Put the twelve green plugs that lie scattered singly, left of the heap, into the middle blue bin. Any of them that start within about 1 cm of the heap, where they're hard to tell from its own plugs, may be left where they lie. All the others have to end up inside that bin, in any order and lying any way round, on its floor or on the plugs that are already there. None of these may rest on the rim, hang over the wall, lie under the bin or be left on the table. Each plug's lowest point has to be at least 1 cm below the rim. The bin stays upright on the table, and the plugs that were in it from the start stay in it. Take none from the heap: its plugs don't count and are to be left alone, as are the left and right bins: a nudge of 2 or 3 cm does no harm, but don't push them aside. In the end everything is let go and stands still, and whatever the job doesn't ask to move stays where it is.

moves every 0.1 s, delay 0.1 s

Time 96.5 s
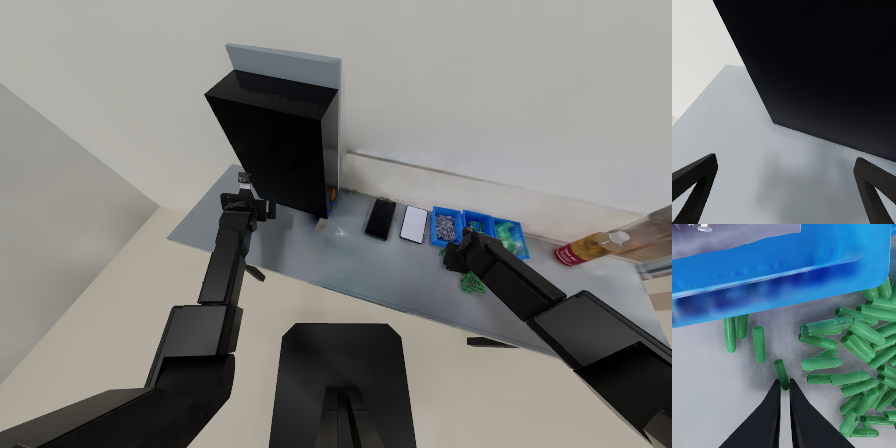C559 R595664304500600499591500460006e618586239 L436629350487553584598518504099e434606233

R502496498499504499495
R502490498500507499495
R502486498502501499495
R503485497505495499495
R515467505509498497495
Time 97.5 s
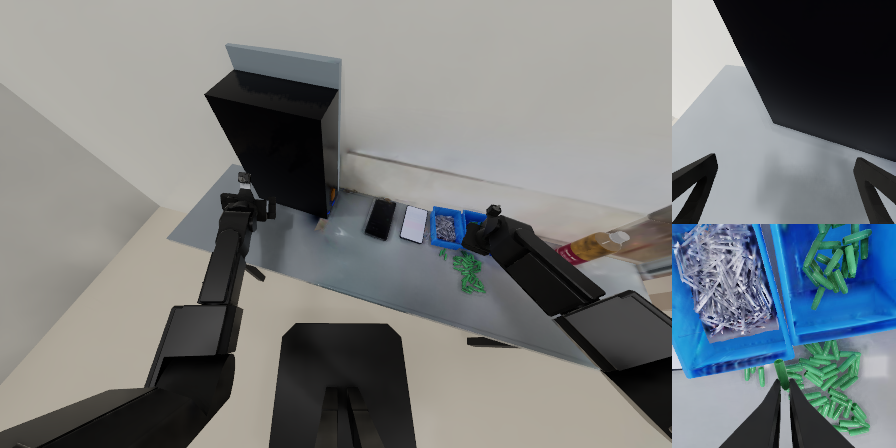C559 R608648320507597525590504457006e623581238 L436629350487553584598518504099e434606233

R546518531509508497495
R528526513505507498495
R509526505501503499495
R504521506498502499495
R506507510
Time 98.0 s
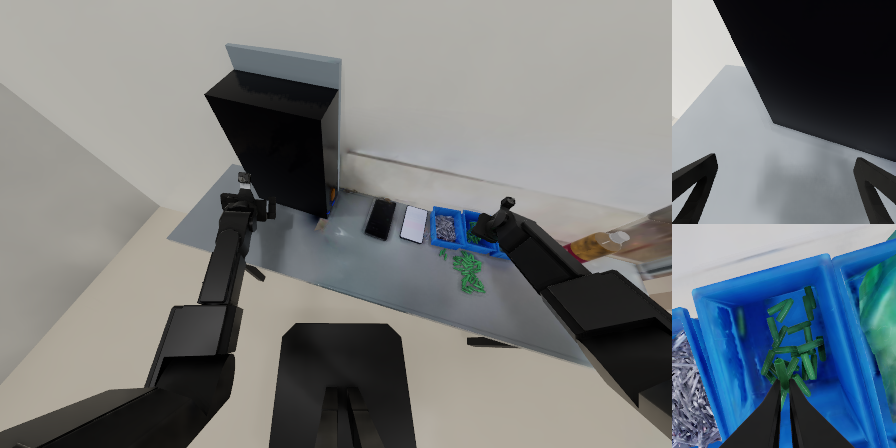C559 R624656333515592537587505451006e620583244 L436629350487553584598518504099e434606233

R504503507
R503503500e496503500
R502503498
hold
R503500497
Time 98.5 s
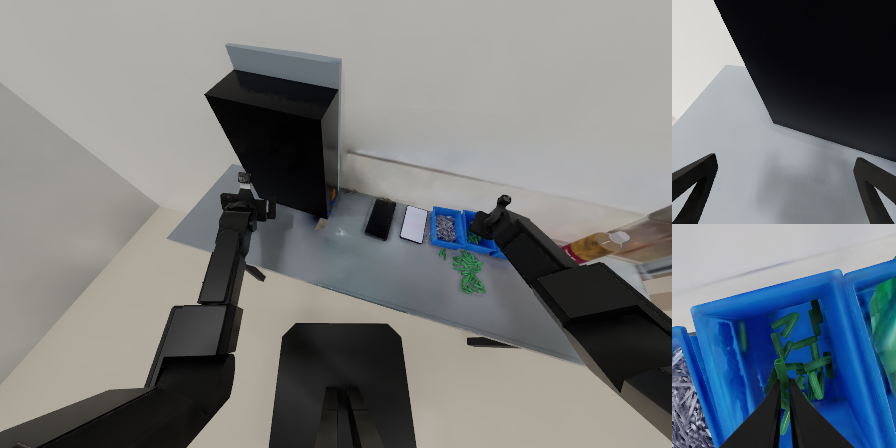C559 R624657337516591538587504452006e618583248 L436629350487553584598518504099e434606233

R504500497
R504500497
R504500497
R504500497
R504500498
R503500498
R502500498
R502500498
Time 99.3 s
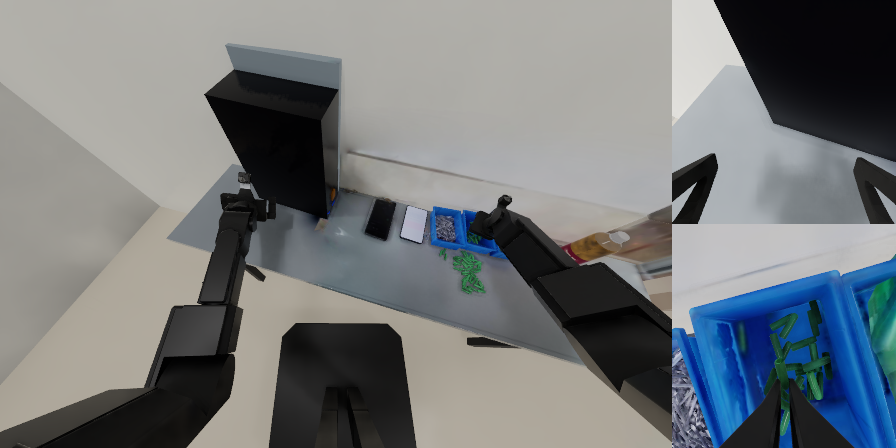C559 R625657337516591538587505451005e618584248 L436629350487553584598518504099e434606233

R502500498
R502500499
R502500499
R502499499
R502500498
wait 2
R501498500
R502499500500500499514
R501499500500499499511
R504490497500500498509
R508480493500501497500
R490471484503501496500
R477466472504501495500
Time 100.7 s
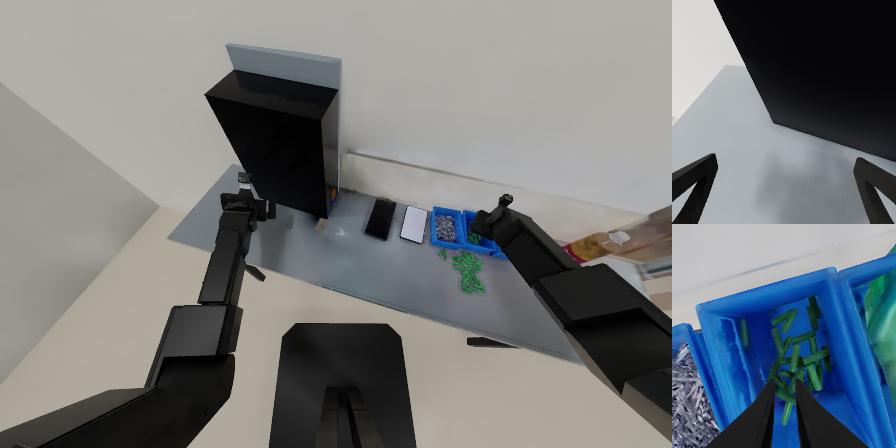C559 R624654335519591536586503448015e618584245 L436629350487553584598518504099e434606233

R448478461505498497500
R431488457506497498500
R430506458505497499500
R428522460505496500500
R454528472e468523475
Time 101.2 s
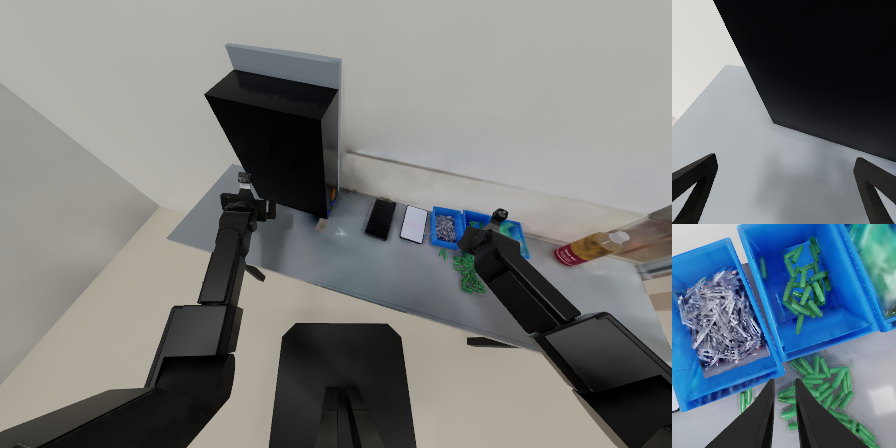C559 R605648317528586543584499446015e615590230 L436629350487553584598518504099e434606233

R476528483501499500500e476516484
R496520500501502499500
R504519505498502498500
R504512507
R500505510
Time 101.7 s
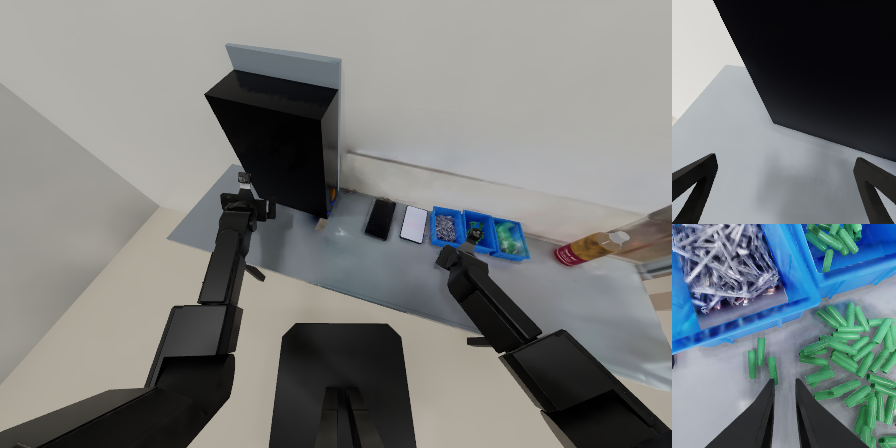C559 R597660311530585543584498446015e606597224 L436629350487553584598518504099e434606233

R498501507
R498501503
R497499503
R496498504
R496498504
R496498504
R496498504
R496498504
R497499503
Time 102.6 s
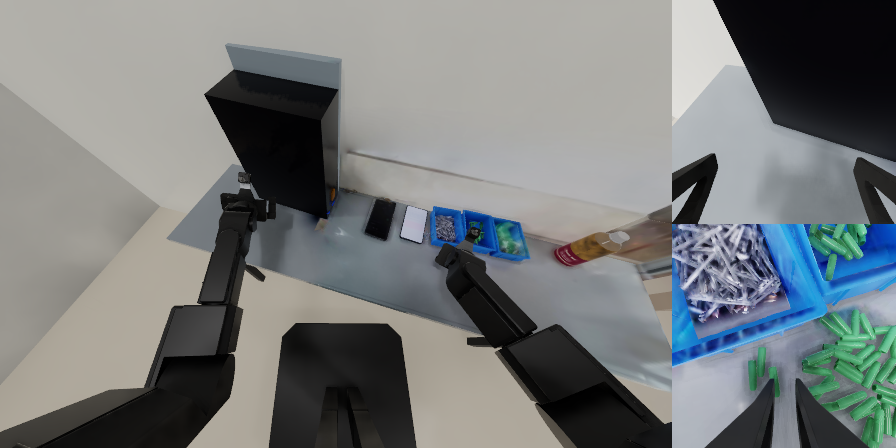C559 R597661313530585543584498446015e605597226 L436629350487553584598518504099e434606233

R498499502
hold
hold
R498501501500498500500
R496503501500497499500
R497507500500495499500
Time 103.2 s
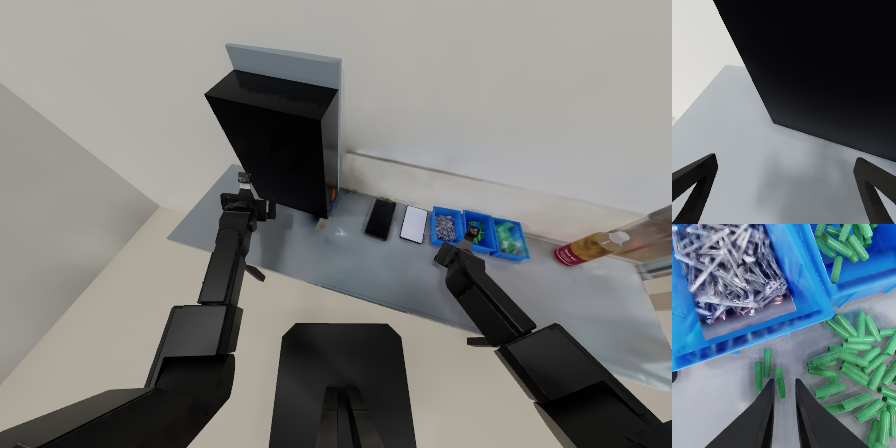C559 R596661314529585544585498447015e605597226 L436629350487553584598518504099e434606233

R499510500499494499500
R502509497498496499500
R504506497499498498500
R504503498499499499485
R504502498499499499485
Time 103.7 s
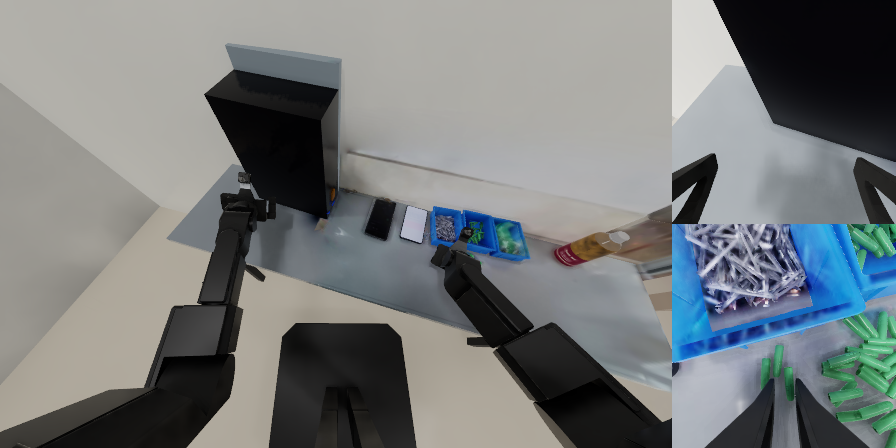C559 R594663314527585546588498452010e605597227 L436629350487553584598518504099e434606233

R504501499
R504501498
R504501498
R504491498500502499497
R504481498501505498497
R505456500494500503497
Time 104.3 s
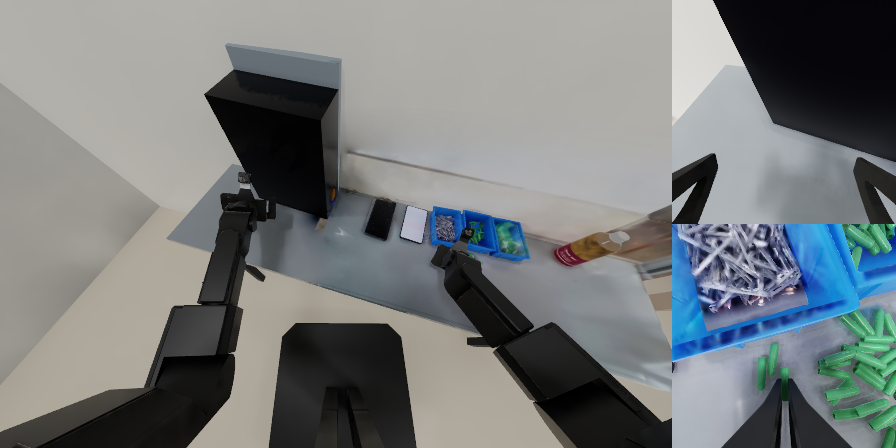C559 R595663313529585544586497450004e606596228 L436629350487553584598518504099e434606233

R505435502488493509497
R540437527491492506497
R564455544492496505497
R573492541489501504496
R578517533487502504497e511479537
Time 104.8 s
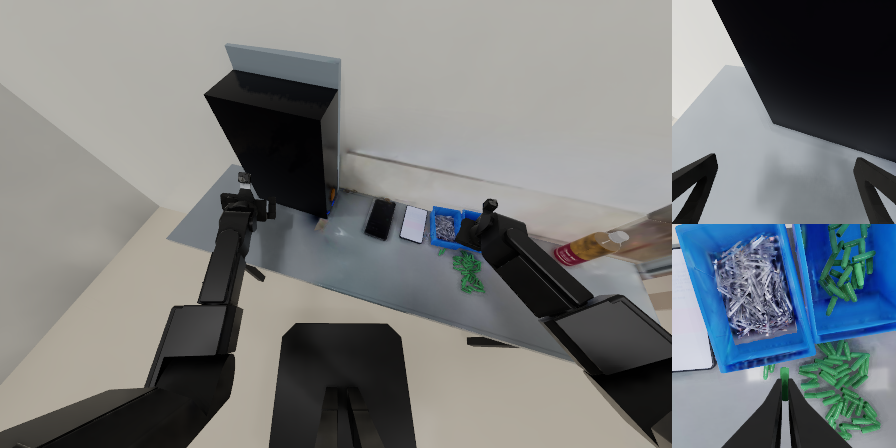C559 R603643322509596528591503459004e620584238 L436629350487553584598518504099e434606233

R556533514487503503497
R533537503490505502497
R513531500493502501497
R503525505496502499496
R502513506
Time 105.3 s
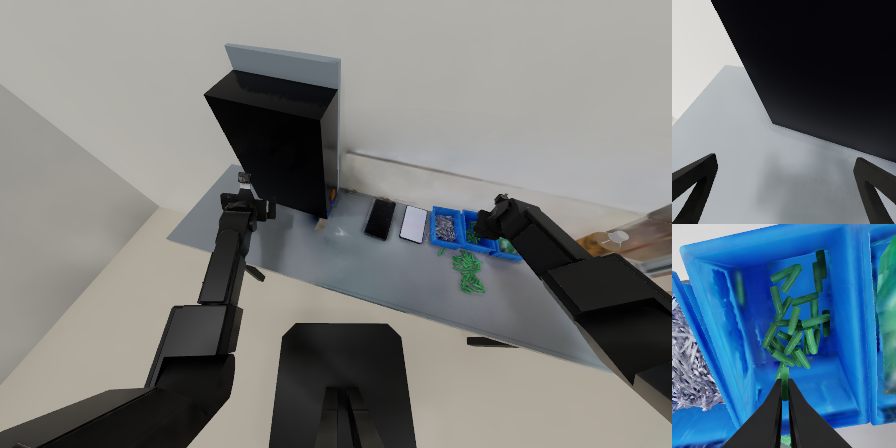C559 R621655330505599514590502457004e620580250 L436629350487553584598518504099e434606233

R503507503
R504504499
R503503498
hold
hold
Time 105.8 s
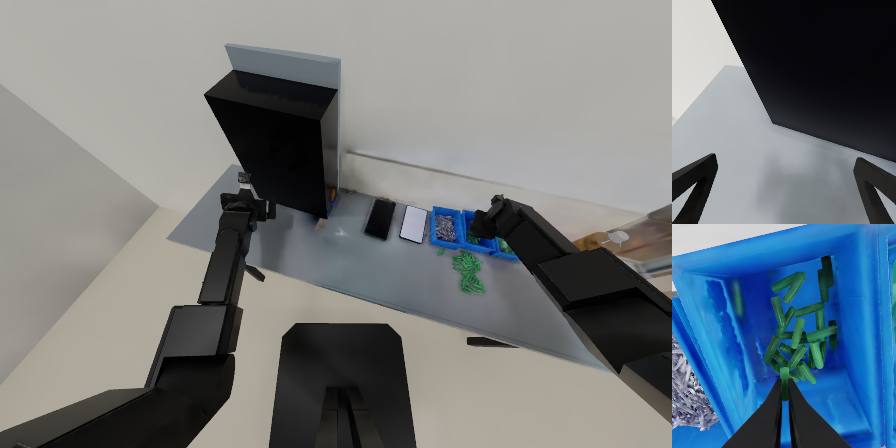C559 R621657332505599513589501455004e618581254 L436629350487553584598518504099e434606233

hold
R501501499499499498519
R500501500499499499519
R503491498500501497516
R507481494501503495500
R490468488505502491500
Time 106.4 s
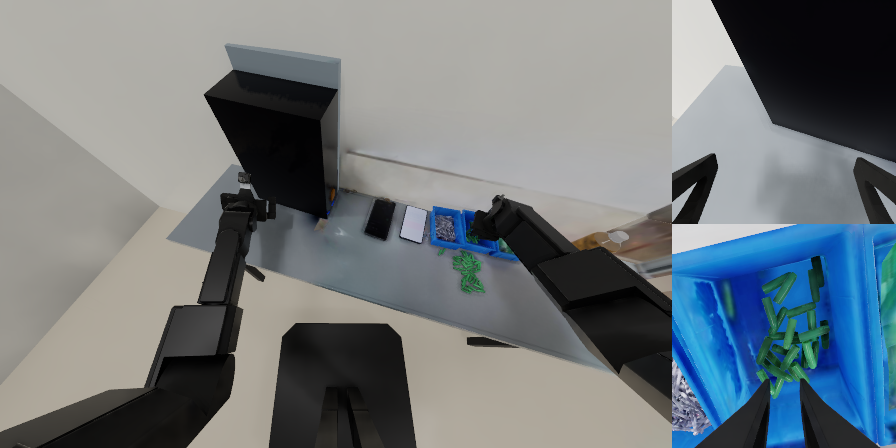C559 R622656332508599512589498454021e618581253 L436629350487553584598518504099e434606233

R475462479507503487500
R447477466509501487500
R426491464511500486500
R421515462510500489500
R422533464508500492500
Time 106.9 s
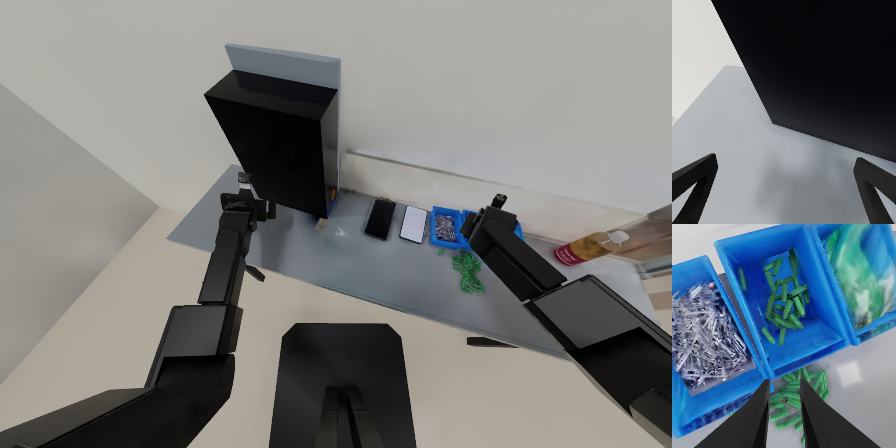C559 R607644322538589525580482443022e615587244 L436629350487553584598518504099e434606233

R457536472505502493500
R482535483502502495500e466522481
R503528493499503496500e478512491
R508523498497503497500
R507515499497502498500
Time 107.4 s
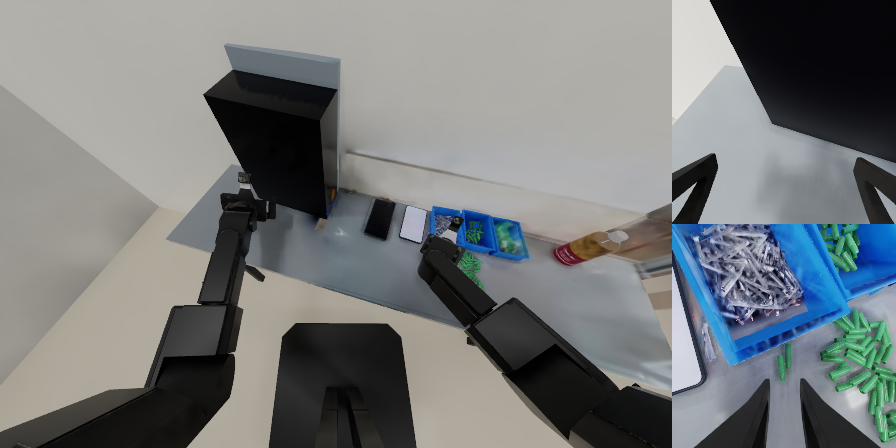C559 R590657316547582533578480440022e597600239 L436629350487553584598518504099e434606233

R506510499498502499500
R503502503
R502500502
hold
hold
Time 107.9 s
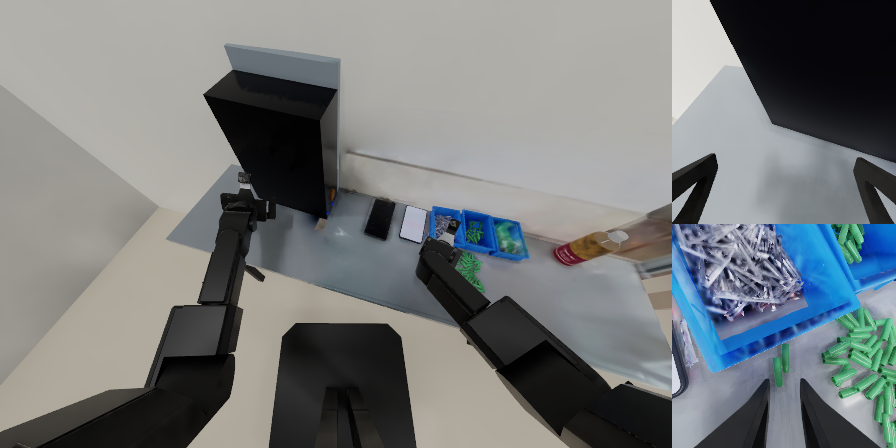C559 R591660316549581531577477440022e595600239 L436629350487553584598518504099e434606233

hold
hold
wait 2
R499502503500499501500
R498504505
R500506504499498501500
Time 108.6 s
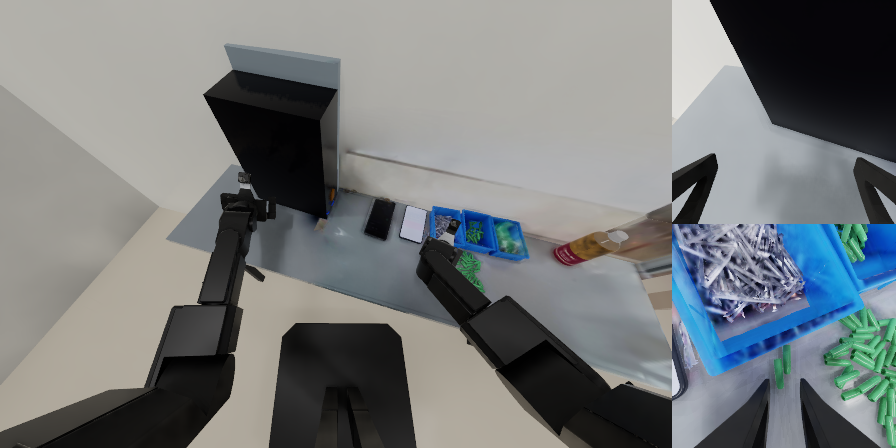C559 R591661316548582531577478440022e595601239 L436629350487553584598518504099e434606233

R499508503499496502500
R502505501499497500500
R504504498
R504504498499499499478
R505503498499499499478
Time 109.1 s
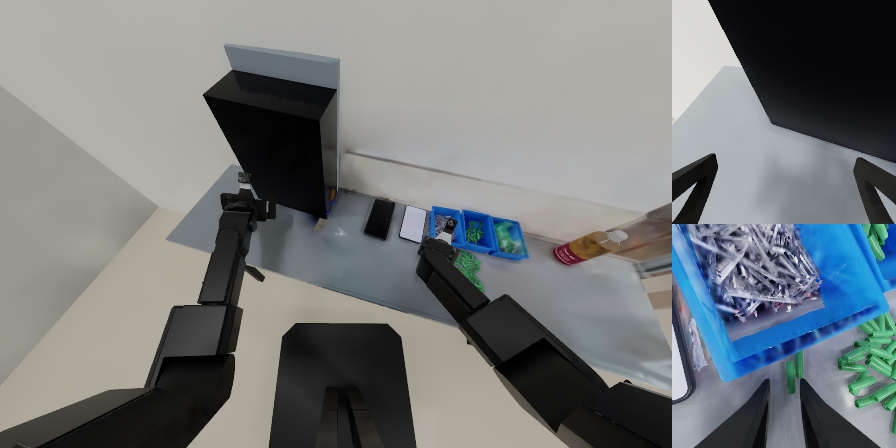C559 R589663318545583533580479444016e595601240 L436629350487553584598518504099e434606233

R505503496499500499490
R506502496
R506502496
R505502496
R506496495500503499496
R506490496501505499496
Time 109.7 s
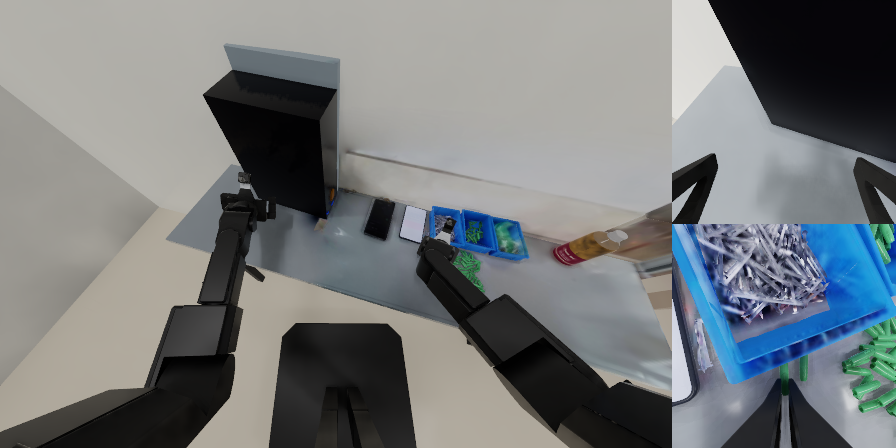C559 R590663318545583533580479444005e595600240 L436629350487553584598518504099e434606233

R505475492500500502496
R505461488499495505496
R519444501503494505496
R530442508504496506496
R545461520504497507496
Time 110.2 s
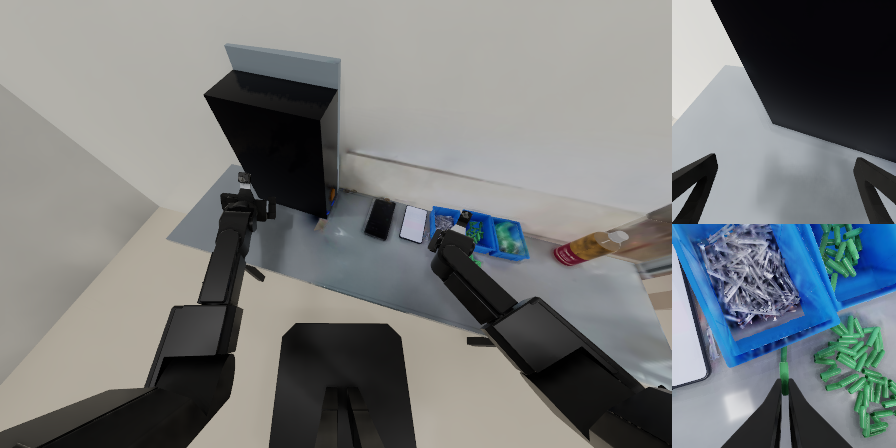C559 R592649317537588532582486444005e605595239 L436629350487553584598518504099e434606233

R562480528504498507496
R578491528503501505496
R582495527501502504496e523480503
R567511519500502504496e512488506
R550527513500503505496
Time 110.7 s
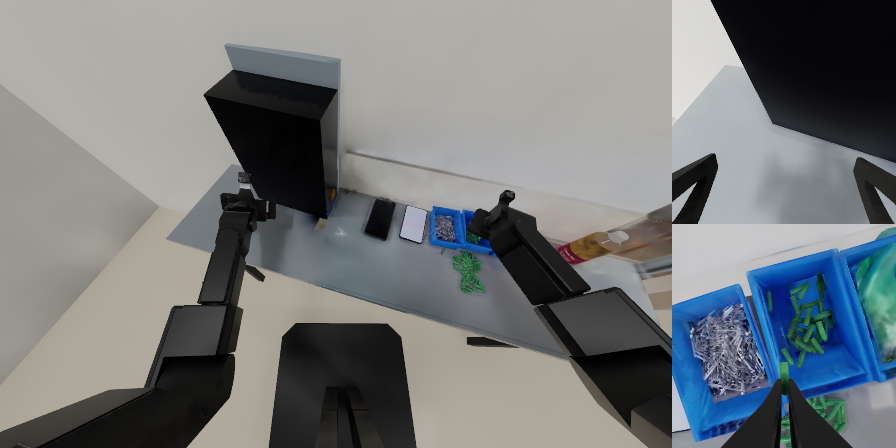C559 R616643331519590539587504450005e617587238 L436629350487553584598518504099e434606233

R529533500498502503496
R516529494497503502496
R507520501498501500496
R502516509498500499496
R500510510
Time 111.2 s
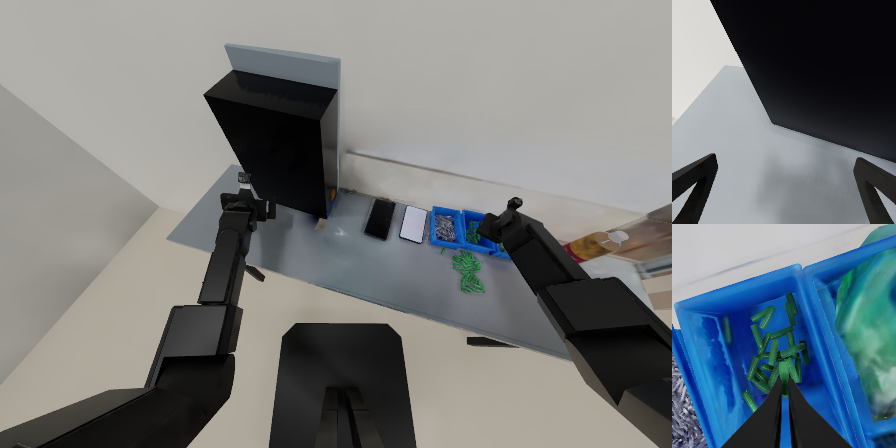C559 R627655333516591538585507448004e617586242 L436629350487553584598518504099e434606233

R500507505
R501505498
R500503498
R498501499
R498502499
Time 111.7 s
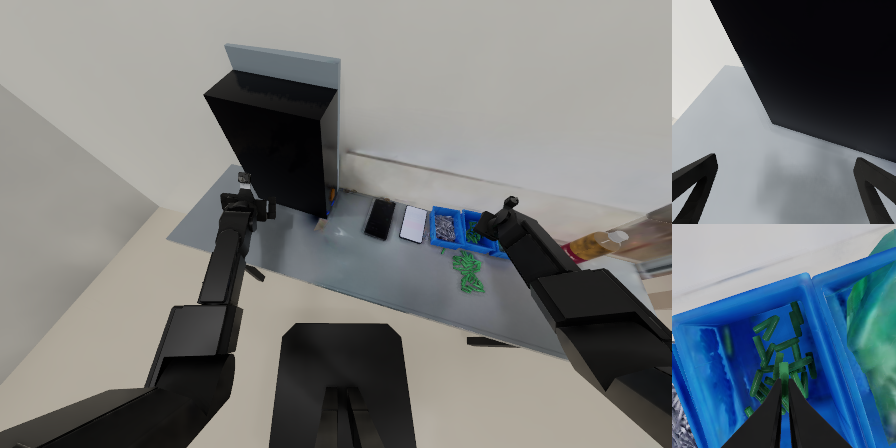C559 R628657335516591537585507447004e616586245 L436629350487553584598518504099e434606233

R498501499
R499501499
hold
R499501499
R499501499
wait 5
R500500500500500499514
R500500500500500499512
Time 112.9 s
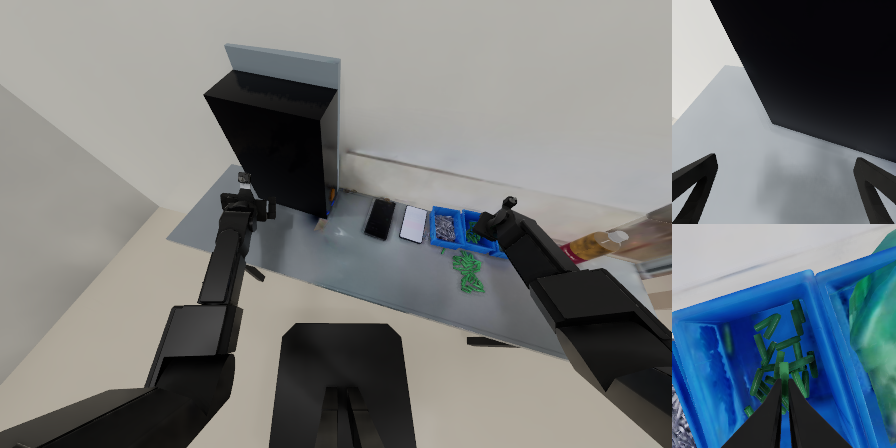C559 R627657335516592537585506448005e616586245 L436629350487553584598518504099e434606233

R503491497501500499510
R506481495502501498500
R486472487506501497500
R466470476508501496500
R445481465510499497500
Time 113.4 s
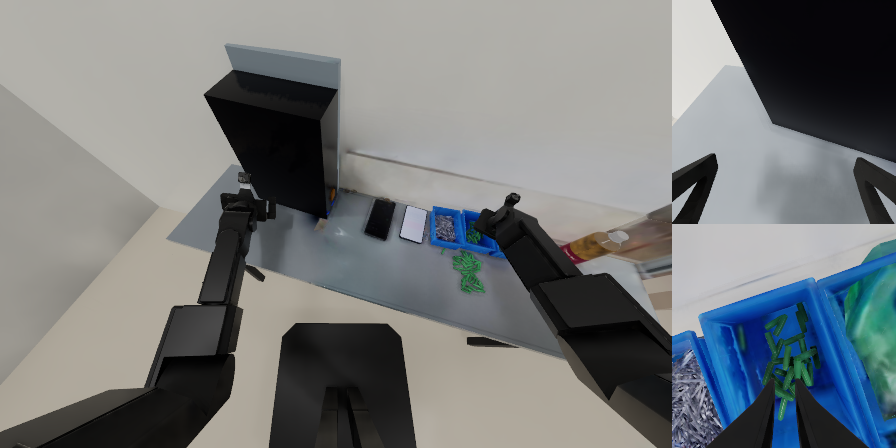C559 R624650333521589540584504446014e615588241 L436629350487553584598518504099e434606233

R434488465513499497500
R427507466512499499500
R433520466510499500500
R460527476506499500500
R481529485503500500500
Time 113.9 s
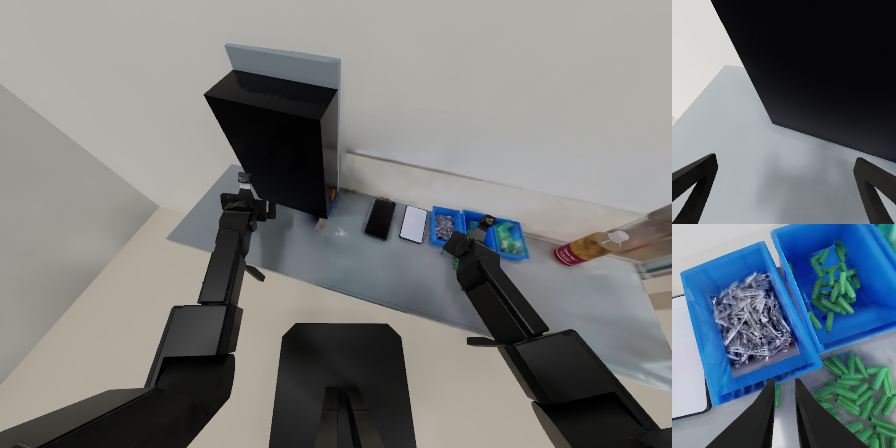C559 R597651320528577557584509447014e603598223 L436629350487553584598518504099e434606233

R500523498e485507498
R504523501497502499500e488505505
R506514503498502499500
R505504507
R504500504
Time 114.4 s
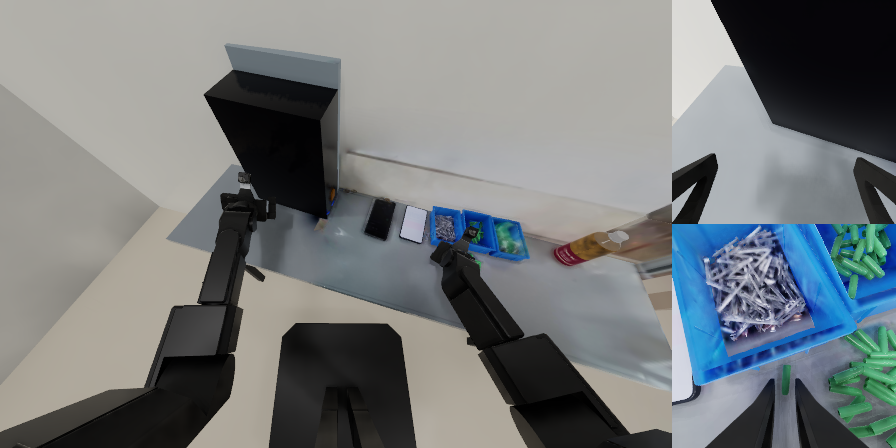C559 R594660319529577557585507447014e596601221 L436629350487553584598518504099e434606233

R503501500
R503500500
R503499500
R503499500
R503500500
R503499500
R503499500
R503499500
R503499500
R503499500
R503499500
hold
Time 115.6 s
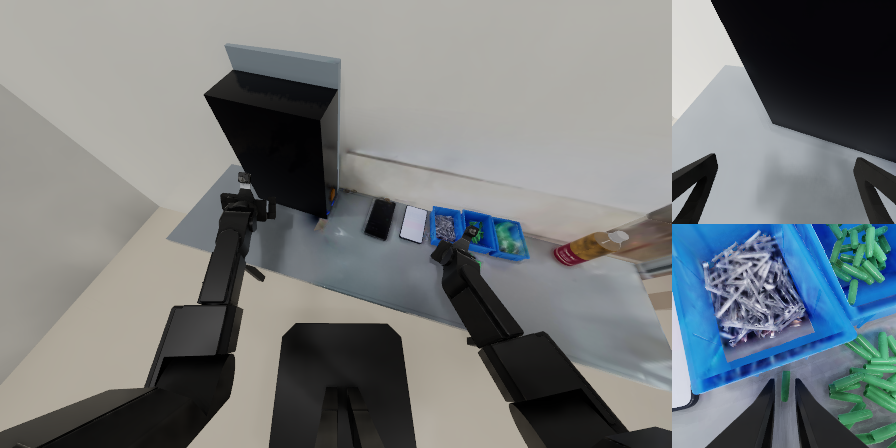C559 R595660319529576557585507447014e596601222 L436629350487553584598518504099e434606233

hold
hold
R500504500
R499507501500499500500
R499509500500498501500
R498508501
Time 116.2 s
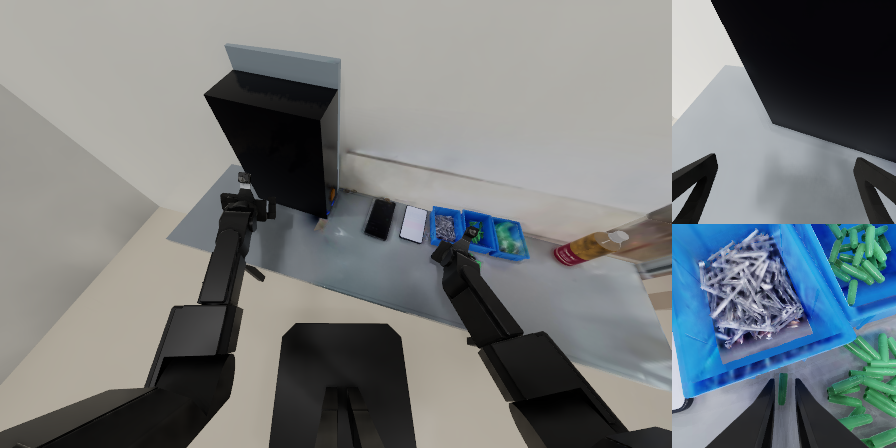C559 R596662319529576558585507448014e596601222 L436629350487553584598518504099e434606233

R500505500
R500504500
R499502501500499501485
R499502501500500501485
R499501500500500500495
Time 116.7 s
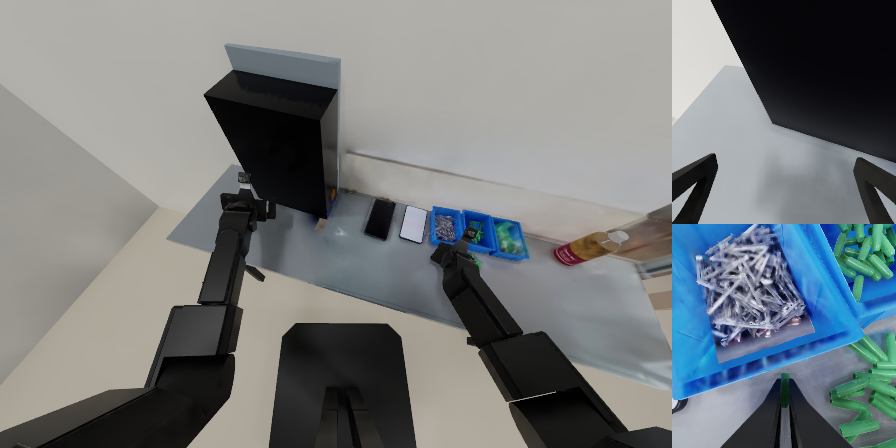C559 R596663320528576559586508449005e596601222 L436629350487553584598518504099e434606233

R499502499
R498501500
R498496499499501500496
R498490500
R498487499498499501496
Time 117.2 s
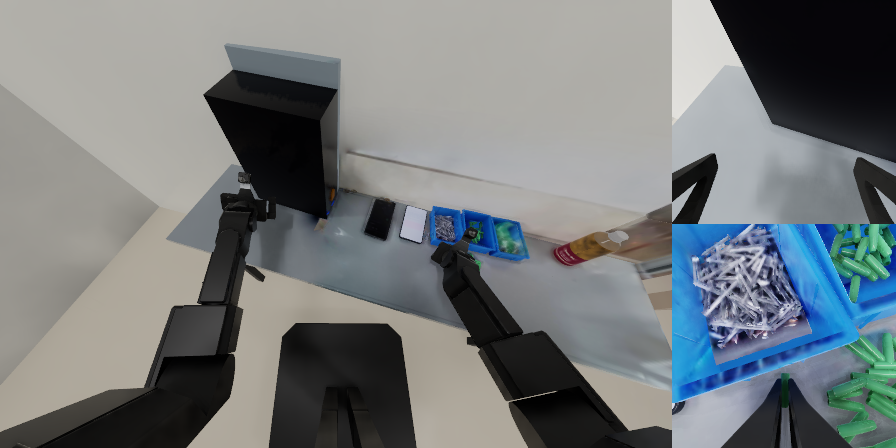C559 R596663319529577558585508448004e597601222 L436629350487553584598518504099e434606233

R501485498496496501496
R505468496491495502496
R512451494486494502496
R537450515486493503496
R556462533485492505496
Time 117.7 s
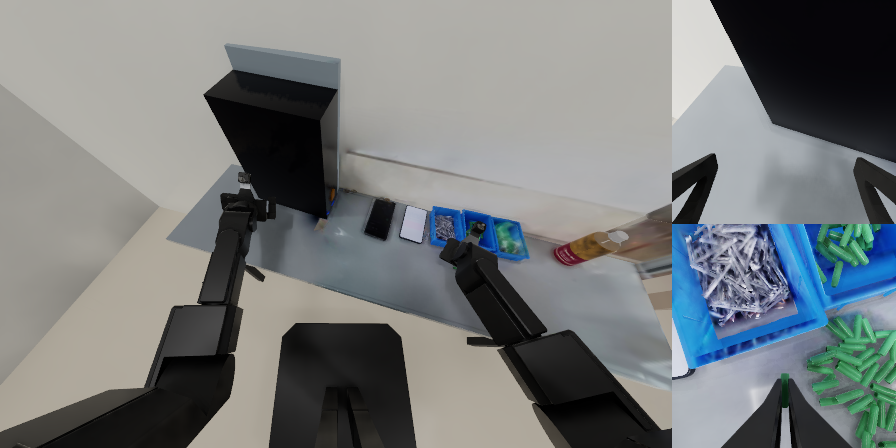C559 R597654315518590540587505450004e605596225 L436629350487553584598518504099e434606233

R572484536483494504496
R576504526481496503496
R552523509483499503496
R530530500487501502496
R510529499491500500496e491501518
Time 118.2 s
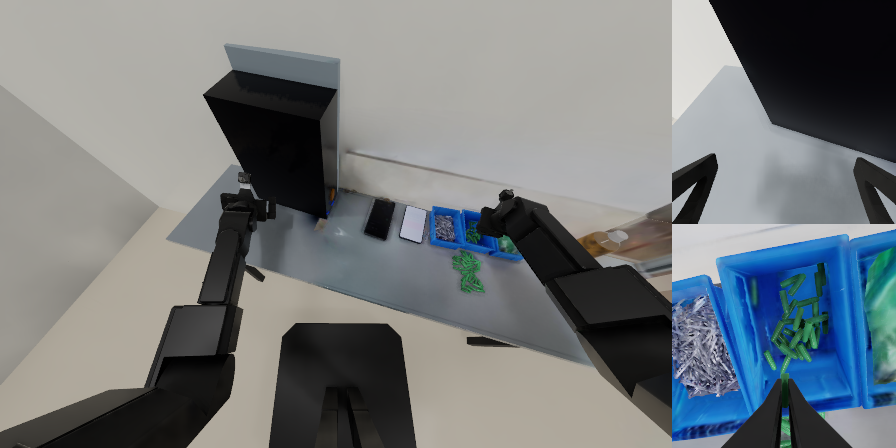C559 R621649330505598519591504460004e620582246 L436629350487553584598518504099e434606233

R508524501494501497496
R497514508
R497507506
R501504500
R500503499
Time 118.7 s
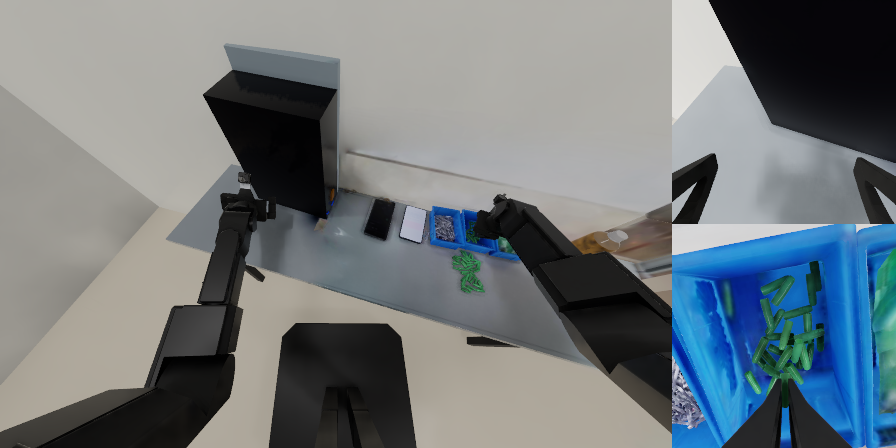C559 R624657331506599513591500458004e617582252 L436629350487553584598518504099e434606233

R499502499
R498501500
R498501500
R498501500
R498501500
R498501500
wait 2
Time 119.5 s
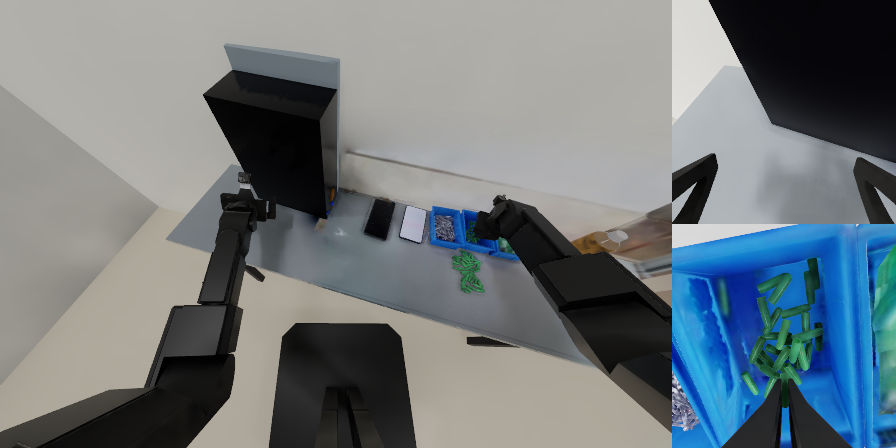C559 R624657331506599512591500459004e617582252 L436629350487553584598518504099e434606233

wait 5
R500500500500500500514
R500500500500500500514
R500500500500500500512
hold
hold
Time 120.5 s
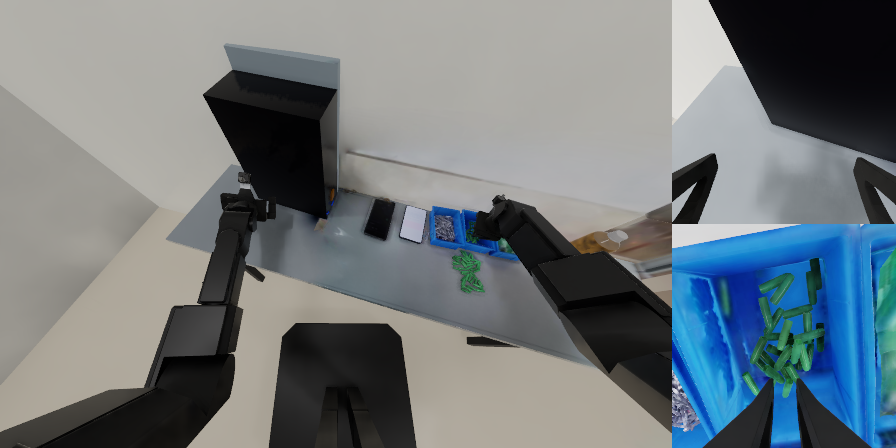C559 R623657331506599512591500459016e617582252 L436629350487553584598518504099e434606233

hold
hold
R500491500502499499500
R500483500505498499500
R499465498510495497500
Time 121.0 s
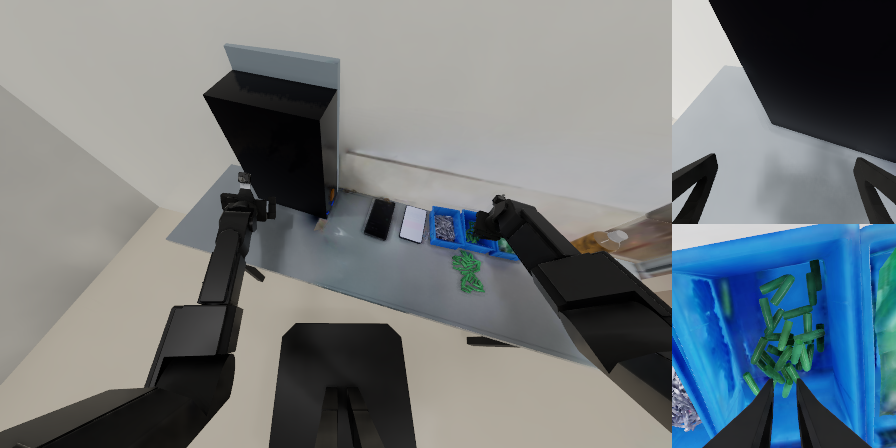C559 R622656332506599514592500460016e618582251 L436629350487553584598518504099e434606233

R500455492512494496500
R498450478515493494534
R489449472517492494533
R476465463515491494521
R473477461514492494500
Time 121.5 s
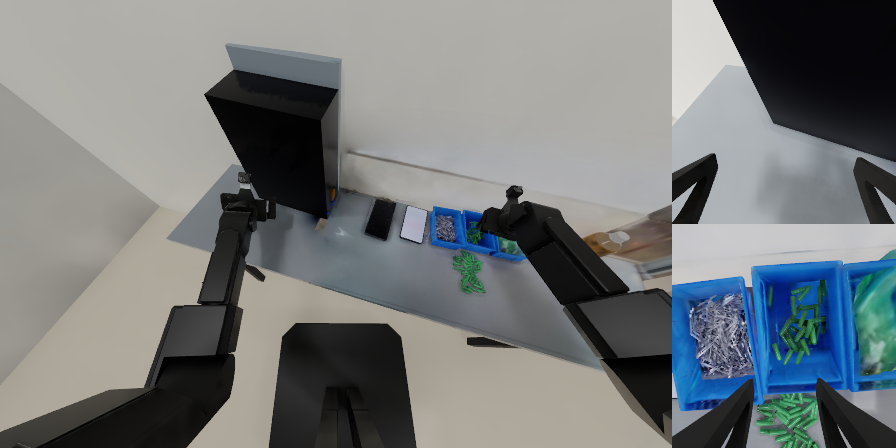C559 R617638326510592537595501469047e624581234 L436629350487553584598518504099e434606233

R476485467511493496500
R482490471508495497500
R491492483505498498500
R496494489
R501495495
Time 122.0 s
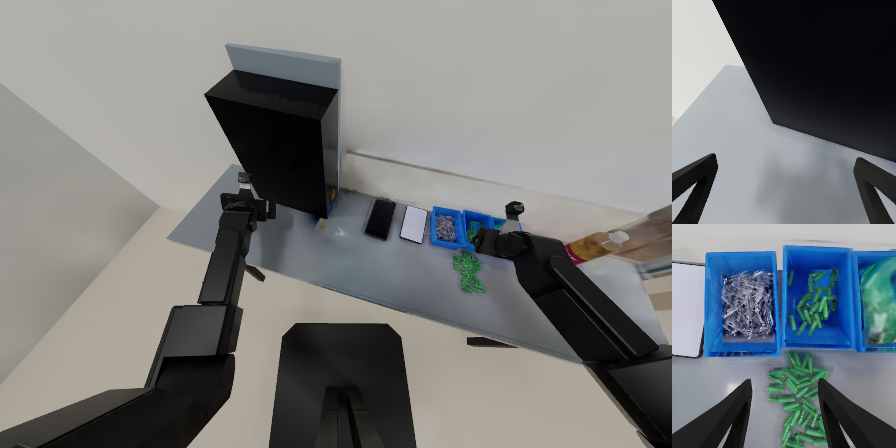C559 R608634314513585550597499477049e624581218 L436629350487553584598518504099e434606233

R502497495e499500492
R502498495
R501499494
R499500493
R500500494
